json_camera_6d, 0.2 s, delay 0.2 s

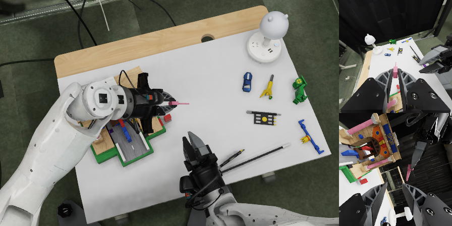R 57 70 1037, -40 -85 35, 29 -48 -82, 36. L 3 -25 994, 71 0 70, 9 99 -10, 9. Camera 1230, 0 -32 -95
{"right": {"position": [0.057, 0.070, 1.037], "rotation": [-0.867, 0.227, -0.443, 0.294, -0.484, -0.824], "gripper": 0.036}, "left": {"position": [0.003, -0.025, 0.994], "rotation": [0.697, -0.131, -0.706, 0.089, 0.991, -0.096], "gripper": 0.009}}

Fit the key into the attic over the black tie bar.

{"right": {"position": [0.078, 0.091, 1.054], "rotation": [-0.899, 0.222, -0.377, 0.122, -0.700, -0.703], "gripper": 0.039}, "left": {"position": [-0.040, -0.046, 0.967], "rotation": [0.721, 0.010, -0.693, -0.015, 1.000, 0.000], "gripper": 0.000}}
